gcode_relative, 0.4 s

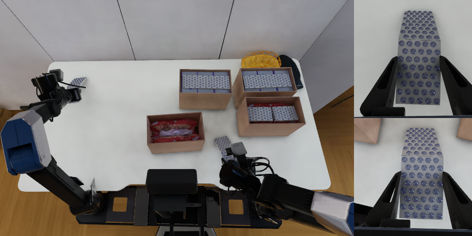R 157 -195 77, 64 13 -75, 25 -97 5, 55. L 428 441 69, 67 11 -73, 17 -98 1, 56. Camera -12 -16 861, 38 2 -92, 2 -100 -2

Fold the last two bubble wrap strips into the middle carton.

T1 G91 G1 X21.0 Y7.5 Z30.4 A0.2 B0.4 C13.4 S44.2
T2 G91 G1 X-22.8 Y-37.2 Z21.2 A0.0 B0.0 C-15.8 S44.6
